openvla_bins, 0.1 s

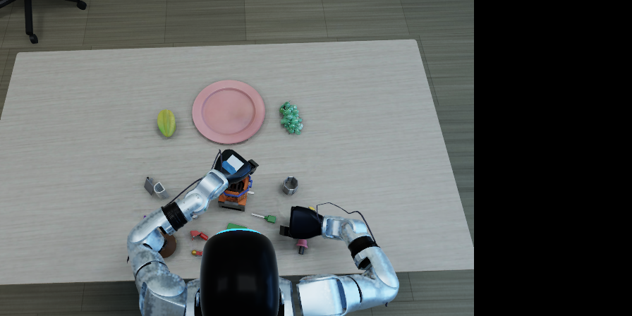R 176 205 1044, 4 50 86, -99 12 -3, 21, tips -51 68 119, -49 96 126, -62 41 42. L -2 67 993, 1 40 92, 82 -53 22, 84, tips 12 36 133, 15 133 131, 45 43 58. Camera 1082, -1 -38 -92

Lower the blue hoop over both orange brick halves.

128 128 128 128 128 128 73 128 128 128 128 128 128 128 128 128 128 129 131 128 128 128 110 128 128 128 128 128 128 128 128 128
